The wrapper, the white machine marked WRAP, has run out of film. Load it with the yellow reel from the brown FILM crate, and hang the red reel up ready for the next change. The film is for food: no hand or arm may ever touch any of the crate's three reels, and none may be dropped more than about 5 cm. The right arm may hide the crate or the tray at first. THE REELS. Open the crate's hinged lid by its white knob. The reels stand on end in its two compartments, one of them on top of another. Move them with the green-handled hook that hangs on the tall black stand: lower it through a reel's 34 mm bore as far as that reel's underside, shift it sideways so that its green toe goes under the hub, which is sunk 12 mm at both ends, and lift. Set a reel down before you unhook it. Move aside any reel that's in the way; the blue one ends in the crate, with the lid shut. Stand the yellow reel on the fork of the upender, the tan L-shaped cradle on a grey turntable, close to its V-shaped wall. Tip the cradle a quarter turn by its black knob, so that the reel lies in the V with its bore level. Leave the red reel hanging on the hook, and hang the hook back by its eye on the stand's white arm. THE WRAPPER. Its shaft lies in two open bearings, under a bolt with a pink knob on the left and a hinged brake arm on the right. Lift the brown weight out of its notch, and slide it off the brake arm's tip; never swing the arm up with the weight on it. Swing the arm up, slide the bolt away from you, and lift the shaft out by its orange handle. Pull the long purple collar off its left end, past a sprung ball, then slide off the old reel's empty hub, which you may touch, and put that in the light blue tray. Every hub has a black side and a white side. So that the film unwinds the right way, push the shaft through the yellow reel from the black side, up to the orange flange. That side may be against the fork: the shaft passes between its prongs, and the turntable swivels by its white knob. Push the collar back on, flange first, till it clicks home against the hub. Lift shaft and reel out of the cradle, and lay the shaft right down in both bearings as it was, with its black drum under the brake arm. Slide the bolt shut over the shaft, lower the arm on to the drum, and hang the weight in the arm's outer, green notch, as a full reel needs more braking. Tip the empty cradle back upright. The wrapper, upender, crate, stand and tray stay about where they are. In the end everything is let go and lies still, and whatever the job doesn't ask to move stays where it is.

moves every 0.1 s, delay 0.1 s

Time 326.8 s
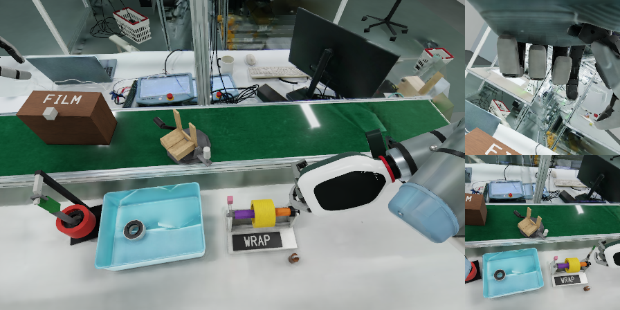C555 R554627317494592539401497490039 L386583364568550553438500579041

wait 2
R502515514502500500500
R510544540506502498500
R516559552508502498500
R515554545506502498500
R512540531504501498500
R508524517
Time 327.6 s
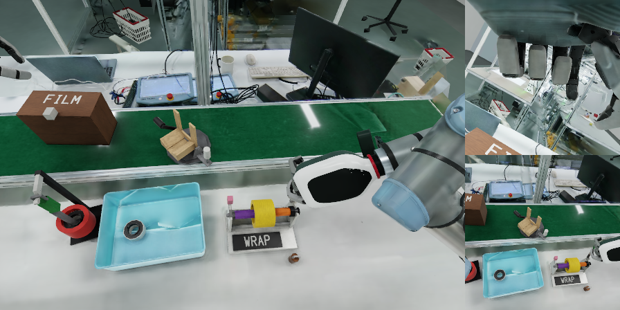C555 R556637328495590544400499492039 L386583364568550553438500579042

R504513508
R502507503
R501504501
R500502500
R500501499
